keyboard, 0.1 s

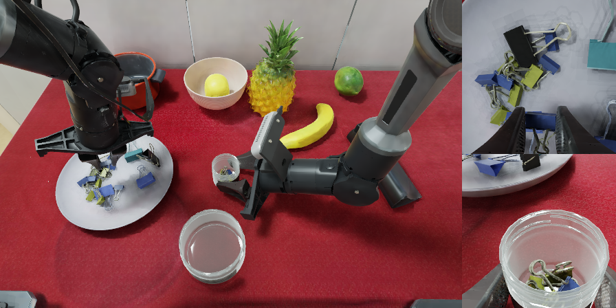R -9 433 268, -84 44 31, 35 1 94, 51. L -230 386 270, -28 96 7, 88 23 42, 18. Camera 458, -1 81 59, 100 1 0

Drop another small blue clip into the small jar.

R> x4 L> x6
